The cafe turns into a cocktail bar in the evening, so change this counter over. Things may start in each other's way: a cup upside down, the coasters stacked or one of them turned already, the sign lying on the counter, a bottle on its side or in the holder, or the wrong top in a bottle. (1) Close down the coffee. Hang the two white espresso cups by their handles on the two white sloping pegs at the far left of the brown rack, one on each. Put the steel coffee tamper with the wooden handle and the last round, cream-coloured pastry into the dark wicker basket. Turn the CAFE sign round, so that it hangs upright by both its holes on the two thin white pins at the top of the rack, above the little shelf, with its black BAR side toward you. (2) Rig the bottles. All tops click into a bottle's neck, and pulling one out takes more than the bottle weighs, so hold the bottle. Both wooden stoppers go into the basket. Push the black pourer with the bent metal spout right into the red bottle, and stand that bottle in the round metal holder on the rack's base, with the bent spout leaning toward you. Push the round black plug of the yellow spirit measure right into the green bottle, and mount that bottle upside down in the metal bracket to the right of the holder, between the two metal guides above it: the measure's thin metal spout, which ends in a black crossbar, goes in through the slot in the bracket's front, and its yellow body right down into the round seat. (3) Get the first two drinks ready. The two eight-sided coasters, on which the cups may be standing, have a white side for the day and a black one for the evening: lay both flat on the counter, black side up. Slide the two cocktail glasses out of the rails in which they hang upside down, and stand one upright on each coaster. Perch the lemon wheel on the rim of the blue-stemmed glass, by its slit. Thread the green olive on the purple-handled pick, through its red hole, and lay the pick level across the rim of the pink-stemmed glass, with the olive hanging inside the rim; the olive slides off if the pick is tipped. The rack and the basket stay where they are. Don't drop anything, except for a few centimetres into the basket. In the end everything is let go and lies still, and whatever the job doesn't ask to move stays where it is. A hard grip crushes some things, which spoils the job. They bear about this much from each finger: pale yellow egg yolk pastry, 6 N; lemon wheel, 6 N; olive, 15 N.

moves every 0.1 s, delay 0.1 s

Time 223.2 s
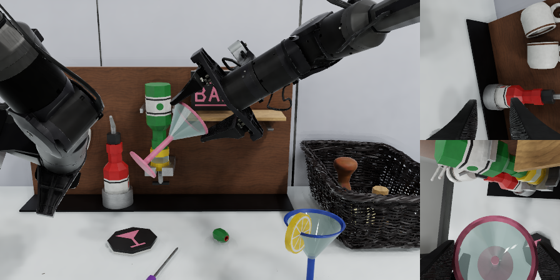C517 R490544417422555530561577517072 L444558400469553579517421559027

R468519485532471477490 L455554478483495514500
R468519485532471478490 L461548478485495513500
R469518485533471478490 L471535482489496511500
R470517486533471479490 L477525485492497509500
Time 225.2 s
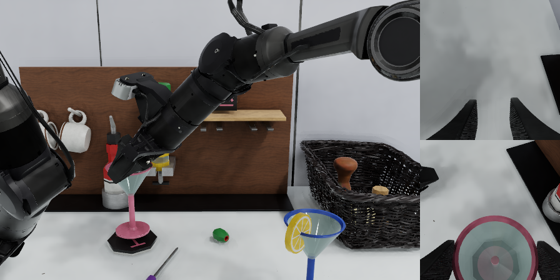C517 R468559406434571525536501593072 L426578390452561563525441577027

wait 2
R500504500
R500508500
R500510501
R499511501
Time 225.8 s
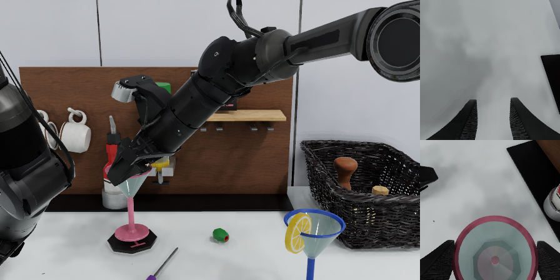C517 R468561405434571525537501593072 L426578390452561563525441577027

R500507501
R500503501
hold
hold
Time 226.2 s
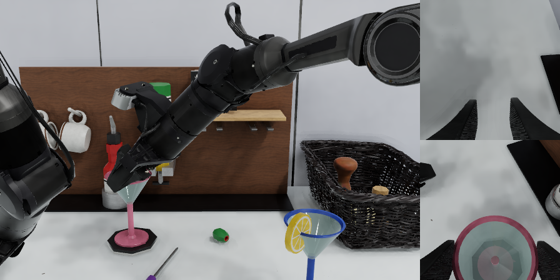C517 R467563405434571525537502593072 L426578390452561563525441577027

R501501500501499499517
R501501500501499499517
R501501500501499499511
hold
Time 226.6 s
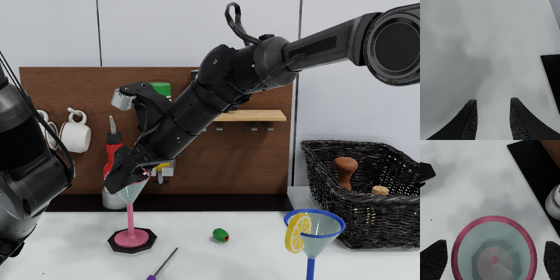C517 R467563406434571525537501593086 L426578390452561563525441577027

hold
hold
R508493497 L509500500497507502500
R515487495499500500500 L517500499494513504500
R521477493 L533500496489524508500
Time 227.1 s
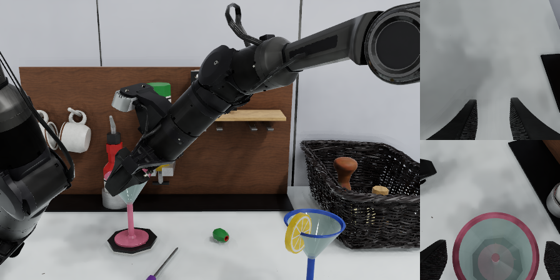C517 R468563404435572524536501593087 L426578390453561563527442577027

R524469493 L547500494486533510500
R526476495499502499500 L555499490485540512500
R527486495497504497500 L557499487485542513500
R534509497491510492500 L557499483486543513500
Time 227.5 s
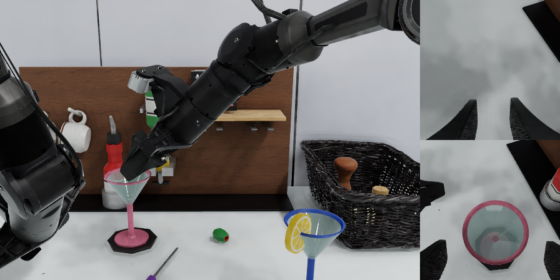C517 R475556402435572525537500593087 L439579388468566568559458569027

R542528498487515487500 L556499480487544514500
R551539501484521484460 L554498476489544514500
R557542502484524482460 L552498474491545515500
R557537503487525482462 L550497471493545514500
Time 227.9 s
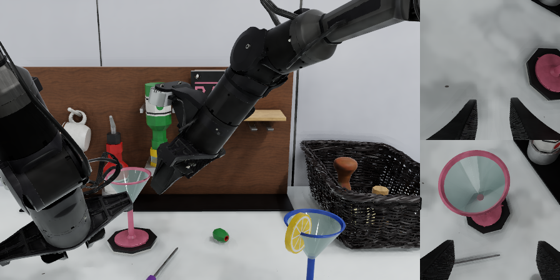C517 R487564402450583525552506585063 L456579382490573567590478537027

R555532504489525483481 L549497468494545514500
R544527504493520486493 L543497469495541513500
R535524504495516489500 L538497470496538512500
R521522504497510493500 L529500478498529508500
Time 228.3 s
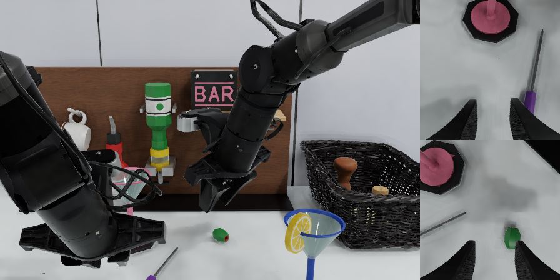C517 R502574403471592526572502570035 L470578372509578562600495492027

R511521504497506496500 L523502485498522505500
R506515502498503498500 L516505495499512502500
R504507502 L511509501499506500500
R504501504 L508507502499503499500
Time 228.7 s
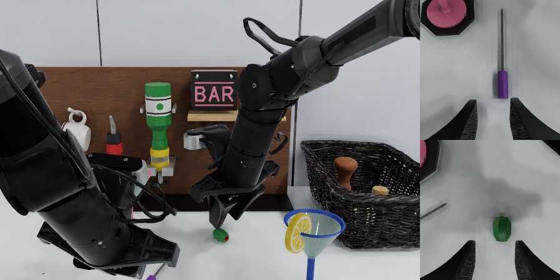C517 R506580403477594525575501566035 L476580369517579558595502470027

R504500504 L507502503
R504500504 L506498503
R503500504 L505497503
R503500503 L505497503
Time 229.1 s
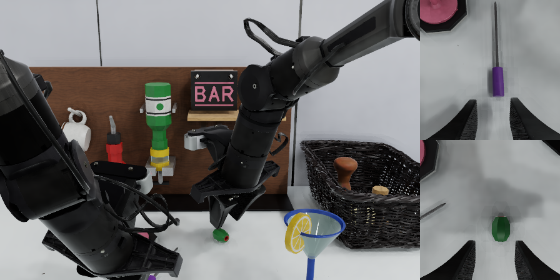C517 R506580403477594525576501566035 L476581368518580557595502468027

R502500502 L505497503
L504498502
L502499500
hold
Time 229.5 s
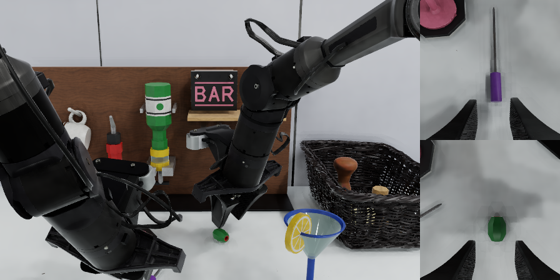C517 R507580404478594525576500565035 L477581369519579558595501468027

hold
hold
hold
hold
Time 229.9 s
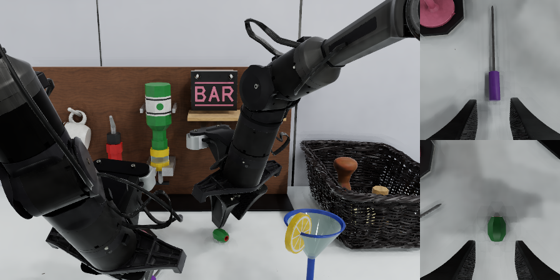C517 R507580404478594525576500565035 L478581369519580557595500468027

R498507502 L502506505
R496514505 L503511509
R494520507500499500500 L504516513
R494521508 L505518515
R494517508 L504515515
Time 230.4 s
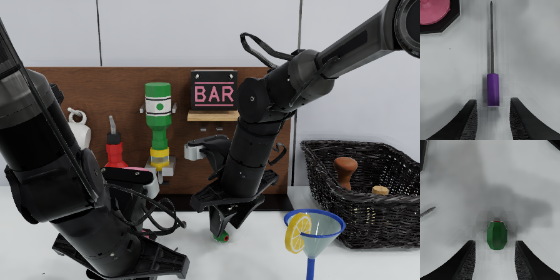C517 R506585405478594525576501565035 L479585371519581556595499468027

R495514507 L504512514
R496507505 L502506510
R497501503 L501502506
R498499502 L500499504
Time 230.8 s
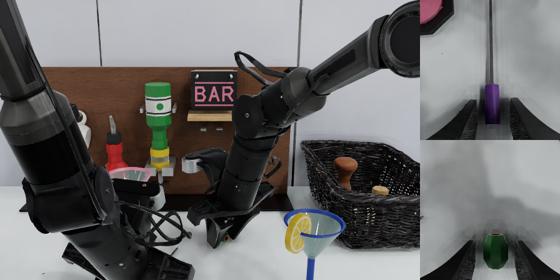C517 R505590407478594525576501565035 L480589374519581556595499468027

L499499504
L499499504
L499498504
L500499503
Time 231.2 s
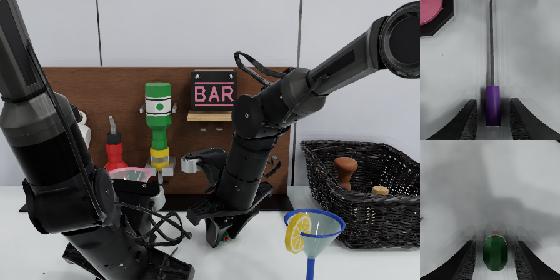C517 R504590407478594525576500565035 L480589374519581556595500468027

hold
hold
hold
hold
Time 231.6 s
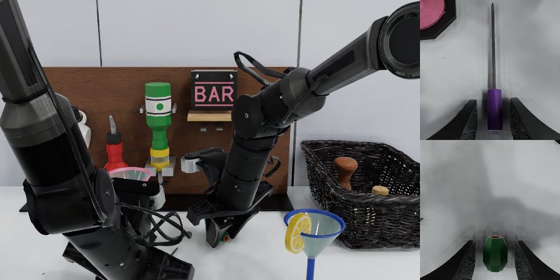C517 R504590407478594525576500565035 L480589375519580557595500468027

R500499499500500500483 L500500500500500500473
R500499499500500500483 L500500499500500500473
R500500500500500500492 L500500500500500500488
L500500500500500500490
